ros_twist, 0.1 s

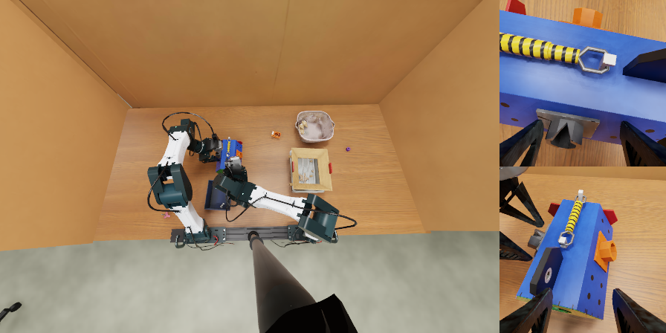R 296 100 147, 82 13 -56, 14 -99 -2, 51. L 376 188 111, 2 -60 -80, -99 -9 5, 61. Camera 19 35 896, 35 -1 -94, -2 -100 0

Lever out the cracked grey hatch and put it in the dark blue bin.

right_twist: {linear: {x: 0.000, y: 0.000, z: 0.000}, angular: {x: 0.00, y: 0.00, z: 0.00}}
right_gripper: {position: 0.051}
left_twist: {linear: {x: 0.000, y: 0.000, z: 0.000}, angular: {x: 0.00, y: 0.00, z: -0.03}}
left_gripper: {position: 0.062}
